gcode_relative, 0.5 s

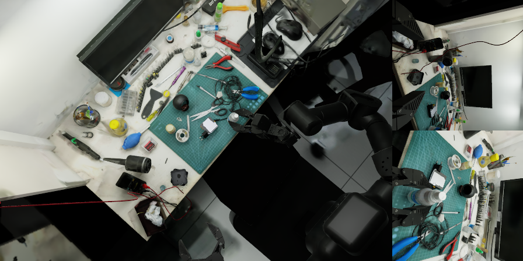R 518 -90 93, 72 20 -66, 26 -97 -1, 38. L 375 342 211, 93 -25 -27, -27 -96 -3, 108. Camera 513 160 1434, 7 -8 -99, -75 -66 0

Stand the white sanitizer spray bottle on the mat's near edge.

T1 G91 G1 X-7.1 Y-1.2 Z-10.3 A0.0 B0.0 C0.0 S0.0
